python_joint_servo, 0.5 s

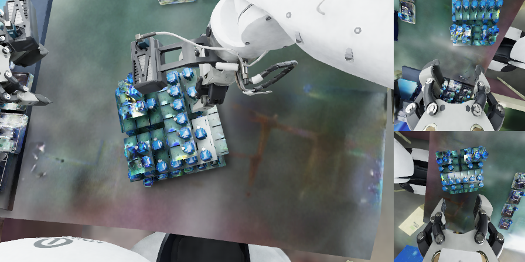R joints -141 50 141 -104 -2 -44 33, 376 -83 261, -9 49 -87, 98 18 0, 70. L joints -37 -26 32 -114 -4 -27 -50, 384 179 285, 13 -43 -90, -96 -29 0, 72. Camera 146 -200 843, 25 18 -95, 5 -98 -17
right.servo_j([-2.457, 0.868, 2.457, -1.810, -0.032, -0.764, 0.574])
right.gripper.move(0.070)
left.servo_j([-0.651, -0.459, 0.557, -1.996, -0.063, -0.476, -0.881])
left.gripper.move(0.072)

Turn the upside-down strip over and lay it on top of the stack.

finish()
